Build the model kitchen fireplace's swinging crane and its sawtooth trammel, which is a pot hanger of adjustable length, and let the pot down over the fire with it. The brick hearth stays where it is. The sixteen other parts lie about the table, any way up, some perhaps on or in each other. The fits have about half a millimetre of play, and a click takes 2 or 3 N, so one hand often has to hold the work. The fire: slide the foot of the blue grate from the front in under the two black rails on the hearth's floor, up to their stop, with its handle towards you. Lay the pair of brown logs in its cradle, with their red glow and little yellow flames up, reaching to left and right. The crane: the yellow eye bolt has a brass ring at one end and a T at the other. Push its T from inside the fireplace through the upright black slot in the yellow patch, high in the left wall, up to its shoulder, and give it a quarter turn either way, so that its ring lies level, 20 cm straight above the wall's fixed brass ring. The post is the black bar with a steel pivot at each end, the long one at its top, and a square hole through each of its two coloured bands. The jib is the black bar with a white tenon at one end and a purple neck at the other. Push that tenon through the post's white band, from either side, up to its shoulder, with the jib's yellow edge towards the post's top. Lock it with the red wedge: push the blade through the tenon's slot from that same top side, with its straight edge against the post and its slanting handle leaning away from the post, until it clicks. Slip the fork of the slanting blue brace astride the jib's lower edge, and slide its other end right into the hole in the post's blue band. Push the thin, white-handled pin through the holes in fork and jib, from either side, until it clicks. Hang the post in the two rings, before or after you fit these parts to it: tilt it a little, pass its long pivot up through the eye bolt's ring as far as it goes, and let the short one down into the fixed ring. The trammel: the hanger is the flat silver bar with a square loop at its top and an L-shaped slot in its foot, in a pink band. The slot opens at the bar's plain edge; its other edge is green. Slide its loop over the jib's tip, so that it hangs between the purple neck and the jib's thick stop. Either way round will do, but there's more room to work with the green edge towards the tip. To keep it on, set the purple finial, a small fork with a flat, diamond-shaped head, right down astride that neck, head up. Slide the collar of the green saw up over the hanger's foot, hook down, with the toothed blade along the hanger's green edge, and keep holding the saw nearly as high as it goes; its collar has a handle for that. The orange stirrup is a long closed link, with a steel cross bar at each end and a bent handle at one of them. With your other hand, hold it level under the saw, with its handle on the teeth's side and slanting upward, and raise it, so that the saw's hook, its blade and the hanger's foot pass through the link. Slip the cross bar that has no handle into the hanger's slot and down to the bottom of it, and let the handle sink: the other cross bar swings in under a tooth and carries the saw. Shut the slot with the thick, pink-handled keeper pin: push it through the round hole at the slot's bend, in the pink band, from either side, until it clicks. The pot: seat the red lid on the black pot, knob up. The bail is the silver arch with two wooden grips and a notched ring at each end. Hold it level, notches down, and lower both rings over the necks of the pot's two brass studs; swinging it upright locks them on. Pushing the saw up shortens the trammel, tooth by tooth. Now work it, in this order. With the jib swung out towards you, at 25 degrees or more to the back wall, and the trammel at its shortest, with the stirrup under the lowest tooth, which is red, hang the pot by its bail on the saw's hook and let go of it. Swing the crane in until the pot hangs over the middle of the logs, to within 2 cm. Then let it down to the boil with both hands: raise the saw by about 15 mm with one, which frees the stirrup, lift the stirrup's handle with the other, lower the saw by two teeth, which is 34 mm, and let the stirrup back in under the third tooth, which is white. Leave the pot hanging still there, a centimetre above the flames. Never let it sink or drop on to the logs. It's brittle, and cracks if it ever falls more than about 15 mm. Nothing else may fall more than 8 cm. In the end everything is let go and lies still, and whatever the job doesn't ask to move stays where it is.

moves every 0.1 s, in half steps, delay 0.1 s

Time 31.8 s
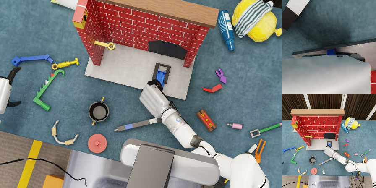C580 R516831310527587541413503550017e572747238 L402795310551578537510452587102e371726235

R493500473
R495500473
R495502473
R495502475
R497502484
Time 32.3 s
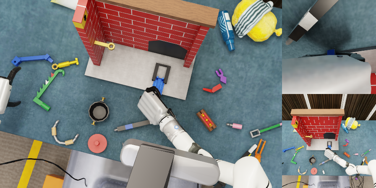C580 R514831304527587541413503550017e574747236 L402795310551578537510452587102e371726235

R497502484
R496500482
R496500480
R498502488
R500502490
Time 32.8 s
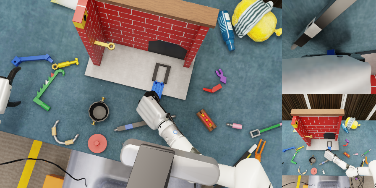C580 R514831300526587541413503550017e575748235 L402795310551578537510452587102e371726235

R497500486
R494500481
R495500487
R499500494
hold
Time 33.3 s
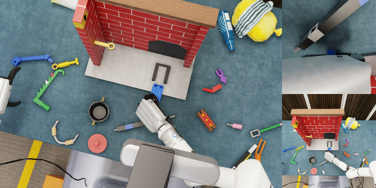C580 R513831298526587541413503550017e575748234 L402795310551578537510452587102e371726235

hold
R498500502494500499490
R498500509489498498490
R500504510494498499490
R502508508
R504508507
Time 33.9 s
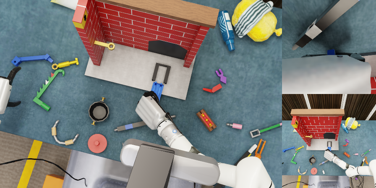C580 R513831300526589538413505550017e575746236 L402795310551578537510452587102e371726235

R501506506500500498490
R502506508
R501506506
R504506509
R500500500500500500490
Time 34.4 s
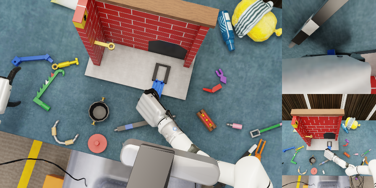C580 R513831302527588539413504550017e574746236 L402795310551578537510452587102e371726235

R500500500
hold
hold
hold
hold
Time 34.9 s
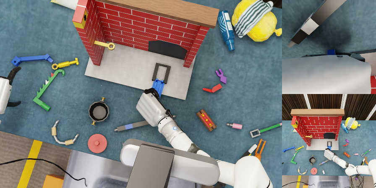C580 R513831303527588539413505550017e574746237 L402795310551578537510452587102e371726235

R500502500498498500490
R502502500496496501490
hold
R502504498
R502504498
R502504498
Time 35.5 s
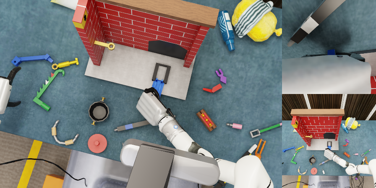C580 R513831303526589538413504548017e574746237 L402795310551578537510452587102e371726235

R502502498
R502502498
R502504498
R502504498
R502502498
hold
R502502498
R502502498
R502504498
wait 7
R502502502
hold
hold
hold
R508490509502498498490
R510486510
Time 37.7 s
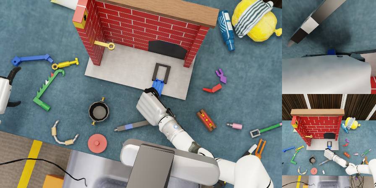C580 R513831303525589538412505548017e574745237 L402795310551578537510452587102e371726235

R510488510
R507492515498498502490
R504498520494494501490
R504498518497494496490
R502496512501496496490
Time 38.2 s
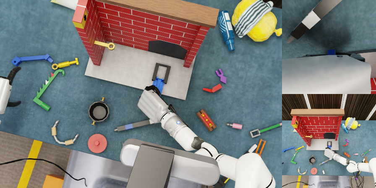C580 R514831304524591535411506545016e575742239 L402795310551578537510452587102e371726235

R506490511
R510490510
R509490513502500498490
R505494515498496498490
R505494517
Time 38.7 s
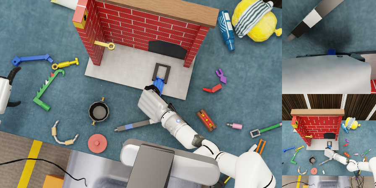C580 R514831305524591534410508543016e574741240 L402795310551578537510452587102e371726235

R507496515499496496490
R507494513
R508492511
R508490511
R509490513
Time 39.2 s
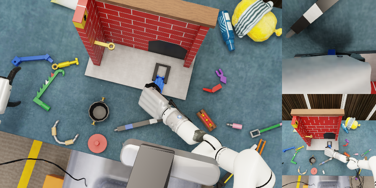C580 R515831306524592532409510540016e573739241 L402795310551578537510452587102e371726235

R505494515498496500490
R502500520496492501490
R504500518497492496490
R502496512501496496490
R507488505
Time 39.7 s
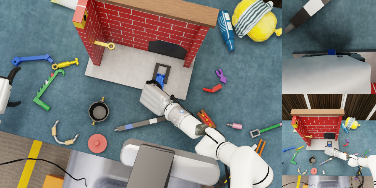C580 R515832308523593529408511537016e571736244 L402795310551578537510452587102e371726235

R511482504500500498490
R508488509494496501490
R501498514492492502490
R498506519499492496490
R495502517503496495490
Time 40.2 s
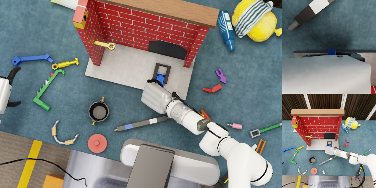C580 R517831309522594525407513534017e569733246 L402795310551578537510452587102e371726235

R497500507
R502498502498498498490
R506492501496498499490
R509490502
R504496507500496498490
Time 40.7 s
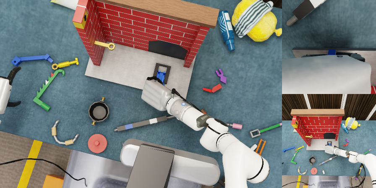C580 R517831310523594523407514533017e566733247 L402795310551578537510452587102e371726235

R498506513496492501490
R495510515498494500490
R498506513503496495490
R502502500497498496490
R505496497
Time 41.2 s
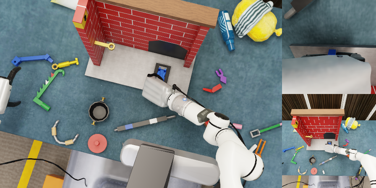C580 R517832313522595522406515531017e563733248 L402795310551578537510452587102e371726235

R509488496
R509492502495498497490
R502502508491494498490
R496508513497494496490
R496506513503496495490
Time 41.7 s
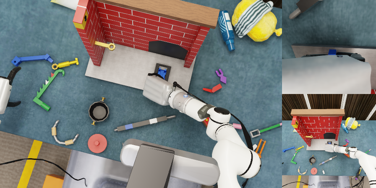C580 R518831313523596517406517529017e561731250 L402795310551578537510452587102e371726235

R498498502500498500490
R504490497
R505488497498496500490
R501496504494494501490
R499498506496494501490
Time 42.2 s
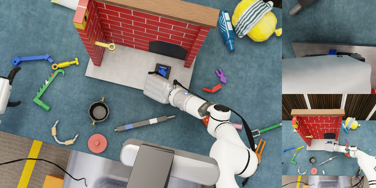C580 R519831314523596515406518527017e559732250 L402795310551578537510452587102e371726235

R496504511504496497490
R496504509
R501500506
R500500500
R500500500
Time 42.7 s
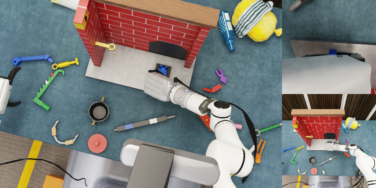C580 R519831315523596515405518526017e558733250 L402795310551578537510452587102e371726235

hold
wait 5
R498500492
R496500482
R493500475
R490500469
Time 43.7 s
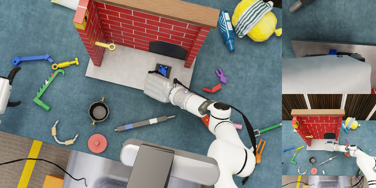C580 R519831314524596517405519526017e559732250 L402795310551578537510452587102e371726235

R490500469
R489500465
R489500465
R487502464495498505490
R484502462495498505490
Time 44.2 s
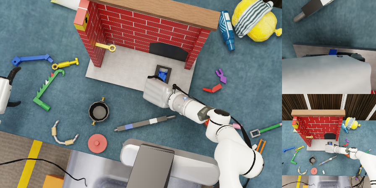C580 R518831310525595517406519527017e562729250 L402795310551578537510452587102e371726235

R482502461
R483502467
R484502469
R484502469
R481502467
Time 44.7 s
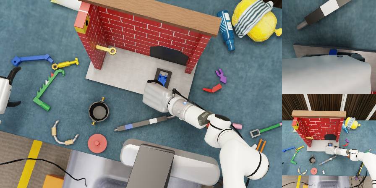C580 R518831306524596517406519528017e565727249 L402795310551578537510452587102e371726235

R481502467
R481502467
R481502465
R482502471
R483502477
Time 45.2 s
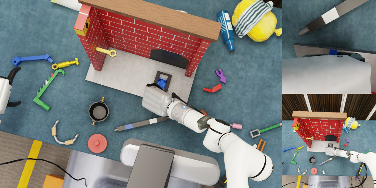C580 R517831303524596517406519528017e567727248 L402795310551578537510452587102e371726235

R484502481
R485500485
R487500486
R487500486
R487500488
R487500488
R486500482501502504490
R486498478502508508490
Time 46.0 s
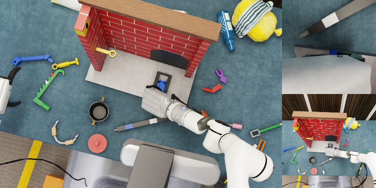C580 R517831302524596517406519527017e568727248 L402795310551578537510452587102e371726235

R484498473500512512490
R489498478500512510490
R492496479500512510490
R493496483502514510490
R500500500500500500490
